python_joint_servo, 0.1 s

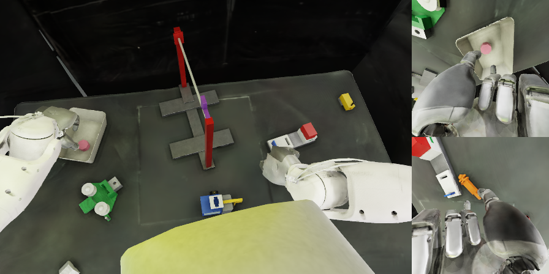R joints 96 -59 -43 117 -138 20 -24, 378 -224 50, 32 -44 -84, -81 -59 0, 34, tips -51 -74 199, -47 -116 198, -27 -77 97, -7 -79 92, 11 -86 82. L joints 68 -52 12 68 -119 22 -5, 563 360 79, 3 20 -98, 100 8 4, 41, tips -51 68 197, -51 119 197, -27 78 98, -5 80 94, 13 86 84. Camera 171 32 800, 41 -7 -91, -17 -99 0
right.servo_j([1.680, -1.028, -0.750, 2.039, -2.404, 0.355, -0.427])
right.gripper.move(0.034)
right.move_thumb(-0.051, -0.074, 0.199)
right.move_index(-0.047, -0.116, 0.198)
right.move_middle(-0.027, -0.077, 0.097)
right.move_ring(-0.007, -0.079, 0.092)
right.move_little(0.011, -0.086, 0.082)
left.servo_j([1.191, -0.911, 0.204, 1.194, -2.073, 0.389, -0.088])
left.gripper.move(0.041)
left.move_thumb(-0.051, 0.068, 0.197)
left.move_index(-0.051, 0.119, 0.197)
left.move_middle(-0.027, 0.078, 0.098)
left.move_ring(-0.005, 0.080, 0.094)
left.move_little(0.013, 0.086, 0.084)

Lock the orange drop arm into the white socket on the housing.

right.servo_j([1.673, -1.024, -0.753, 2.023, -2.411, 0.341, -0.425])
right.gripper.move(0.036)
right.move_index(-0.047, -0.115, 0.198)
left.gripper.move(0.043)
left.move_thumb(-0.051, 0.069, 0.197)
left.move_index(-0.050, 0.118, 0.196)
left.move_ring(-0.005, 0.079, 0.094)
